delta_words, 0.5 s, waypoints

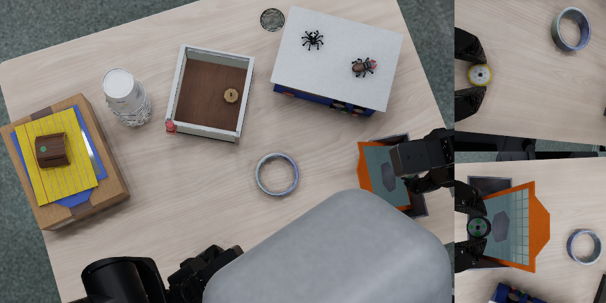R 317 1136 148, -23 97 -5, -19 0 98, 33. L 4 1219 -15, 40 88 26, 55 0 -84, 33. Camera 1233, 0 99 16, 100 0 0

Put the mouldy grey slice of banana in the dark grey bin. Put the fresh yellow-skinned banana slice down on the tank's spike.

R down 20 tipaway 0 close 6 L tipaway 0 close 7
